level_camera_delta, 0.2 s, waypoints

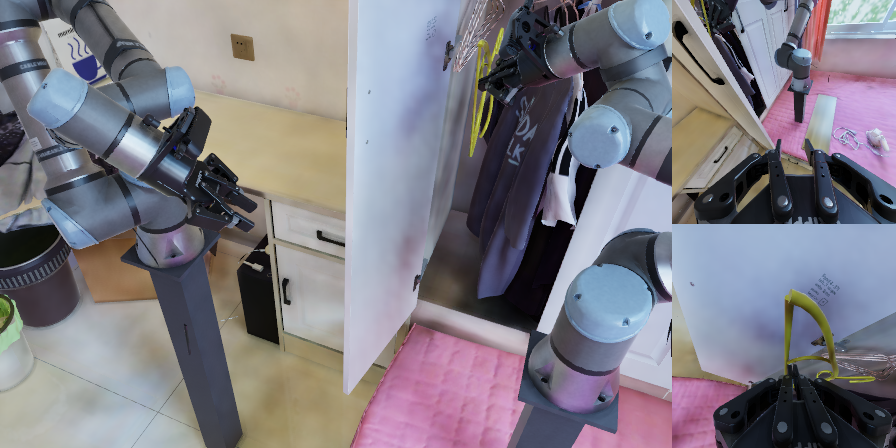R 276 452 934, -47 61 64, 35 -54 77, 5. L -138 530 645, 73 68 5, -1 9 -100, 41. Camera 974, 0 65 76, 100 0 0

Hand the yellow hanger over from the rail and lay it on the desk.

R500497484489503503496 L496500480503506493499
